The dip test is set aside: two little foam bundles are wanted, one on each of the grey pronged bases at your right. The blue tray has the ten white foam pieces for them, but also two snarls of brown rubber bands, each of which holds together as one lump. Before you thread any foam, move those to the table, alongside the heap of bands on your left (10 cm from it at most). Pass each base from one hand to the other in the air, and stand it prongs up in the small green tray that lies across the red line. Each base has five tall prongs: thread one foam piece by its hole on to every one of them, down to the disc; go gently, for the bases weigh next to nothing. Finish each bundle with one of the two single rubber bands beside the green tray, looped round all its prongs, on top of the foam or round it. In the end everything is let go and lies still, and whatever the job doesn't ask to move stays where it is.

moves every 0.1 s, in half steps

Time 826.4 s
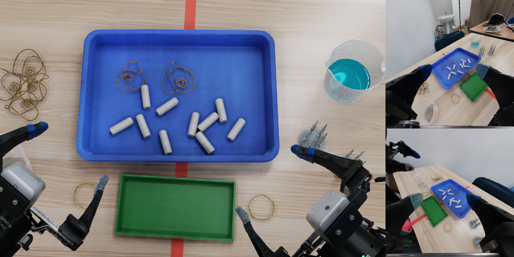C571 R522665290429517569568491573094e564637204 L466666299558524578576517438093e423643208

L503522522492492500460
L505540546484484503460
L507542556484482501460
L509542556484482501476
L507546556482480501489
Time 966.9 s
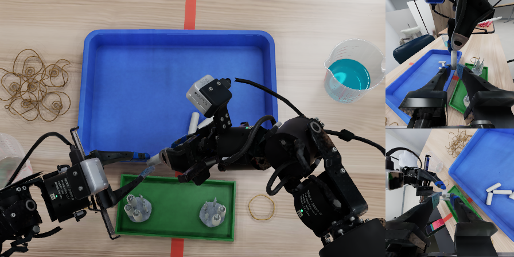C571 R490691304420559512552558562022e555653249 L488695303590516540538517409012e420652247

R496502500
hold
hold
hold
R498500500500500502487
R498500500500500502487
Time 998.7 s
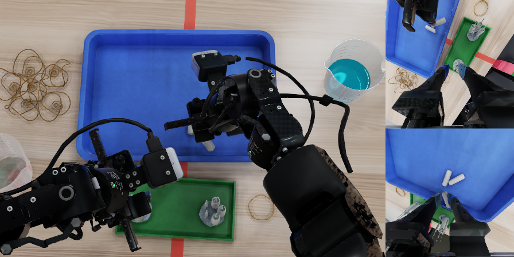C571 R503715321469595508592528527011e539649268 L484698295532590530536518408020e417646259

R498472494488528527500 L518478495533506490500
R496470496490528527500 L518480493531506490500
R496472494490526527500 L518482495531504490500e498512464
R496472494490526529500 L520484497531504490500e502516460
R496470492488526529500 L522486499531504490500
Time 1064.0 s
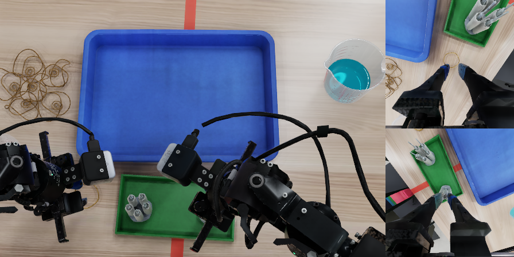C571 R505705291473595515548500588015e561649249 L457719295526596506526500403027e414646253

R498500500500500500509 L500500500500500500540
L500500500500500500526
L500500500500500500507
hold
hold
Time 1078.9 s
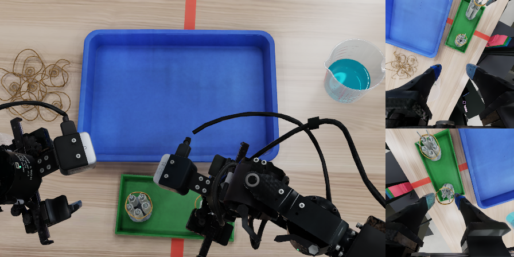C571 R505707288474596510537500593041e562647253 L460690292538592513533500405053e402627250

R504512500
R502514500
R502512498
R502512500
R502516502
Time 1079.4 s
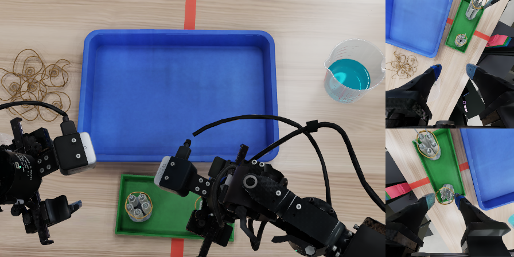C571 R505709289474596510537500593041e562647253 L460690292538592513533500405053e402627250

R504514500
R504512500
R502512502e493508490
R504514502e493508490
R506512504
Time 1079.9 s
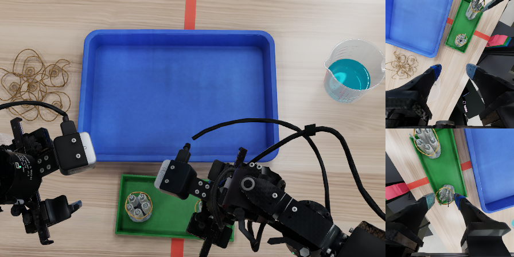C571 R505712288474596509536500593041e561649252 L460690292538592513533500405053e402627250

R506508506
R504504504
hold
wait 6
R502502502
R506506502
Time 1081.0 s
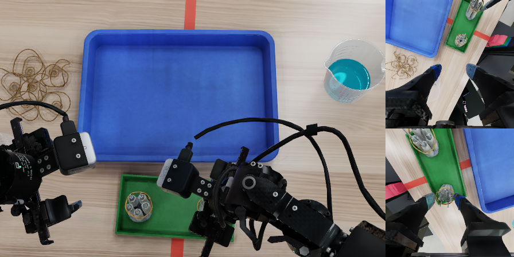C571 R506713289475596510536500593041e560649252 L460690292538592513533500405053e402627250

R506504502
hold
hold
hold
R502502500500500500514
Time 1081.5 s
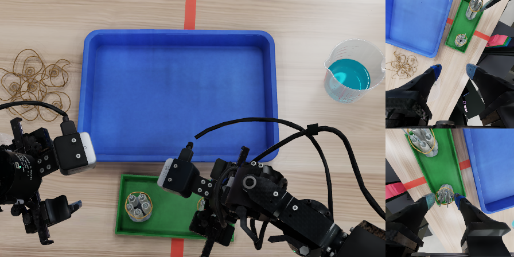C571 R506714289474596510536500593044e560649252 L460690292538592513533500405053e402627250

R502502500500500500513
R502500498500500500507
hold
hold
hold
R500466500
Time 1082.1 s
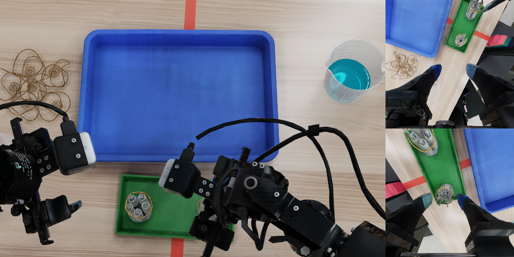C571 R506713288474596509536501593053e562648251 L460690292538592513533500405053e402627250

R500432500
R516416505504502506500
R533412508509506511500
R556436505506506508500
R556456503506504508500
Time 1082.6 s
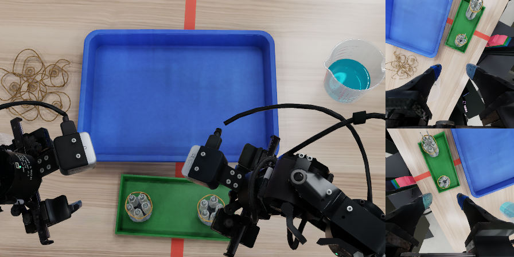C571 R514695289469594513539500592053e571640248 L460690292538592513533500405053e402627250

R552470499504504506500
R530484496
R524490499500502504500
R522490497500502506500
R532492500
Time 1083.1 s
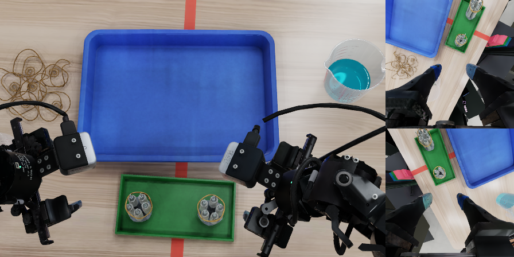C571 R523692289466593516541499591053e577632242 L460690292538592513533500405053e402627250

R520492499500502504500
R516494499
R516496497
R514496497500500502500
R514496499
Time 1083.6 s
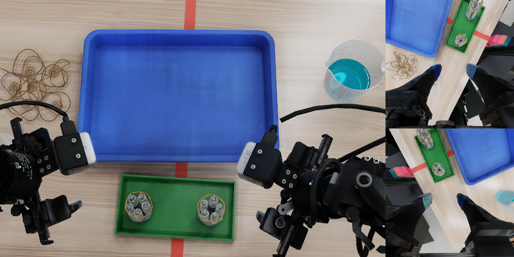C571 R527690288464592517541500591053e579628240 L460690292538592513533500405053e402627250

R516496499500502502500
R510498499
R506500500
hold
hold
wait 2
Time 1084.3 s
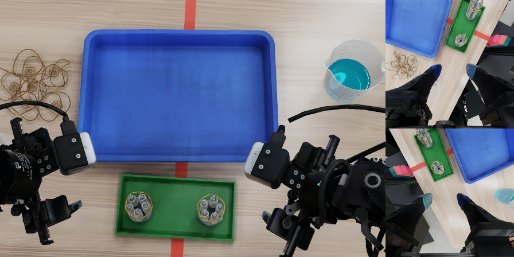C571 R528690288464592517542500591053e580627239 L460690292538592513533500405053e402627250

hold
hold
hold
hold
hold
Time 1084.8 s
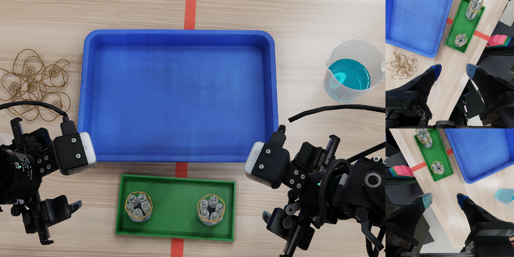C571 R528690288464592517542500591053e580627239 L460690292538592513533500405053e402627250

hold
hold
hold
hold
hold
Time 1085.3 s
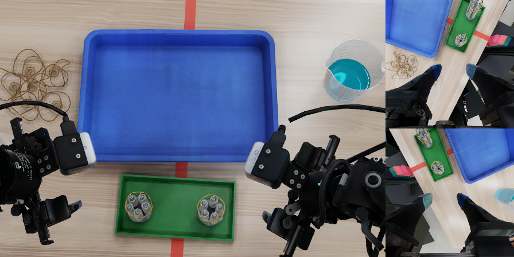C571 R528690288464592517542500591053e580627239 L460690292538592513533500405053e402627250

done
